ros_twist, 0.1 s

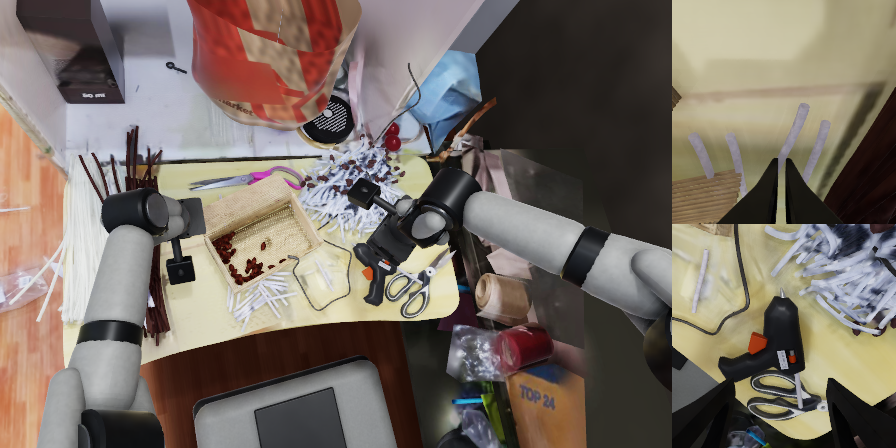R 427 -178 129, 0 0 -100, 63 -78 0, 59. L 559 182 16, 23 0 -97, 1 100 1, 4. Camera 307 123 806, 23 -30 -93, -24 -94 24

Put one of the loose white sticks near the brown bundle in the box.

right_twist: {linear: {x: 0.000, y: 0.000, z: 0.000}, angular: {x: 0.00, y: 0.00, z: 0.00}}
right_gripper: {position: 0.060}
left_twist: {linear: {x: 0.001, y: 0.004, z: 0.002}, angular: {x: 0.00, y: 0.00, z: 0.00}}
left_gripper: {position: 0.000}
